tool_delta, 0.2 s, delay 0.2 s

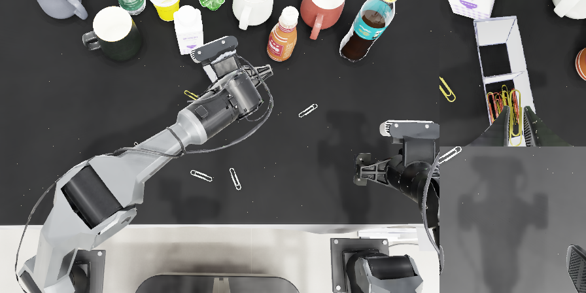R 303 742 153, 1 91 41, 100 -1 0, 98. L 28 791 330, 1 88 48, 92 -19 33, 9. Camera 893, 0 97 24, 100 0 0

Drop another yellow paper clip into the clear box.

R500500500500500500501 L500501499499501501511
